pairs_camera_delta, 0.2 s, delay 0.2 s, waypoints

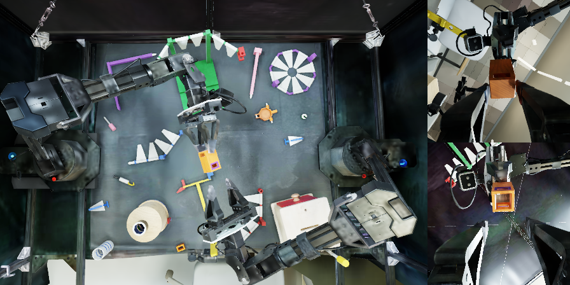R 15 106 596, -31 -95 3, -77 23 -60, 46. L -19 19 607, 28 96 2, 57 -15 -81, 32. Camera 857, 2 -9 -100

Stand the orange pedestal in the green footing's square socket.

R: position x=+1 y=-1 z=-3 rotation rx=-0.2 ry=-0.5 rz=+0.0 | L: position x=+0 y=-3 z=-9 rotation rx=-2.4 ry=+0.3 rz=-1.1 grip=-32
